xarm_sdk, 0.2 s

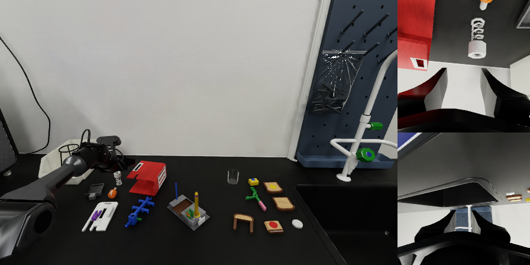R 160 -405 102, 73 -43 -53, 51 86 2, 25. L 652 312 99, 76 5 -65, -12 99 -6, 42. Camera -1 -16 531, 92 0 -39, 0 -100 0
right.set_servo_cartesian([159.8, -404.6, 102.4, 177.3, 58.1, 146.8])
right.set_gripper_position(246)
left.set_servo_cartesian([651.9, 311.8, 99.4, -174.8, 49.5, -169.2])
left.set_gripper_position(418)

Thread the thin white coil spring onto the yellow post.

right.set_servo_cartesian([159.8, -404.7, 102.3, 177.3, 58.2, 146.7])
right.set_gripper_position(244)
left.set_servo_cartesian([668.0, 327.9, 111.2, -179.7, 55.0, -172.8])
left.set_gripper_position(424)
